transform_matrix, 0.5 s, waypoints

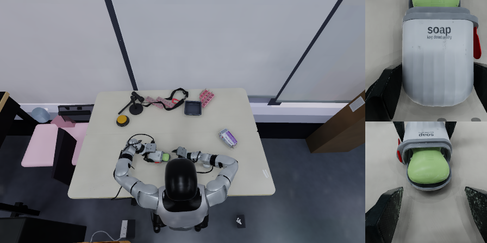R 269 44 28, 20 89 -41, 97 -23 -2, 65. L 286 153 23, -12 -59 -80, -98 17 3, 67. Camera -159 8 1133, 52 -3 -85, -6 -100 0
right matrix: 0.109 0.974 0.198 0.269 0.400 -0.226 0.888 0.044 0.910 -0.018 -0.414 0.028; gripper: 0.065
left matrix: -0.121 -0.985 -0.123 0.286 -0.791 0.171 -0.587 0.153 0.599 0.026 -0.800 0.023; gripper: 0.067

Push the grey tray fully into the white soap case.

right matrix: 0.111 0.977 0.180 0.263 0.407 -0.210 0.889 0.039 0.907 -0.026 -0.421 0.025
left matrix: -0.118 -0.985 -0.123 0.286 -0.793 0.168 -0.586 0.154 0.598 0.028 -0.801 0.023; gripper: 0.026
